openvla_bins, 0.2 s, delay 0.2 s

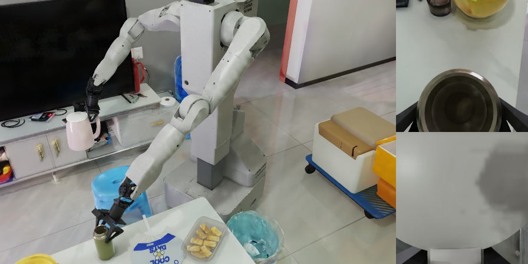R -613 -76 1987, -26 86 45, -42 -52 75, 32. L -389 421 1421, -51 86 -1, -70 -41 58, 71. Base. Camera 1270, 0 -83 -56

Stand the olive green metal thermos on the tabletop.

131 130 132 130 128 126 0 133 124 139 130 131 126 86 128 128 128
